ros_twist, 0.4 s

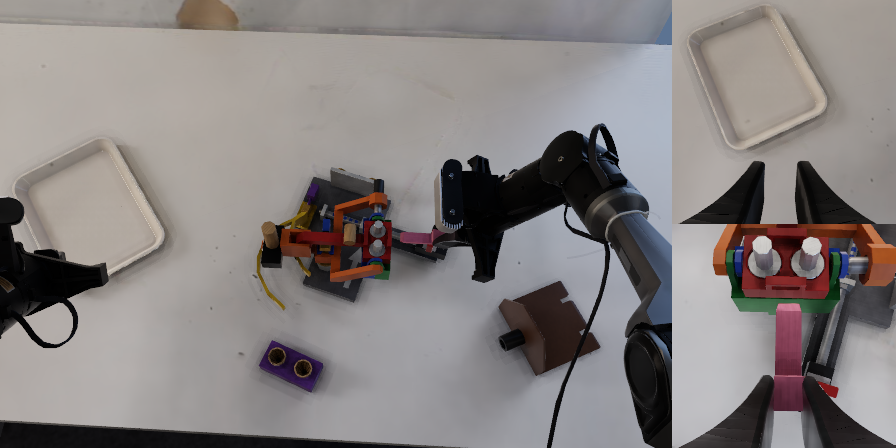R 343 -125 125, 1 52 -86, 100 0 1, 14. L 228 331 247, 58 12 -81, 17 -99 -3, 17. Camera -1 -14 873, 43 4 -90, 6 -100 -2

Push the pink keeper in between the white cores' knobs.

right_twist: {linear: {x: 0.000, y: 0.003, z: -0.001}, angular: {x: 0.00, y: 0.00, z: 0.00}}
right_gripper: {position: 0.000}
left_twist: {linear: {x: 0.000, y: 0.000, z: 0.000}, angular: {x: 0.00, y: 0.00, z: 0.00}}
left_gripper: {position: 0.017}
